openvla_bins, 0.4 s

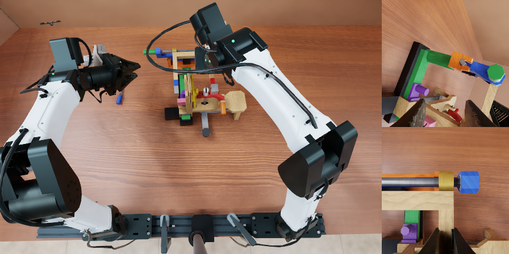R 57 -185 676, -6 -19 98, 100 -6 5, 12. L -166 -167 694, 69 -31 65, 39 -60 -70, 35. Camera 787, 0 -31 -95

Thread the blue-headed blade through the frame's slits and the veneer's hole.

128 125 128 126 126 128 0 115 143 145 154 86 156 97
